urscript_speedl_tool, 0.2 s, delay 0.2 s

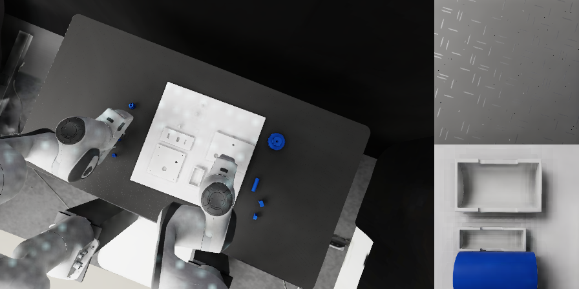R -5 819 -93, -1 100 0, 35 0 94, 77. L -357 882 60, 0 100 0, 58 0 81, 35. Camera 910, 0 100 5, 100 0 0

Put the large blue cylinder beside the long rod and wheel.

speedl(in_tool([0.003, -0.001, 0.062, -0.02, 0.00, 0.04]), a=5) # right
rq_move(0) # right
speedl(in_tool([-0.003, -0.008, -0.087, 0.00, 0.00, 0.05]), a=5) # left
rq_move(143) # left
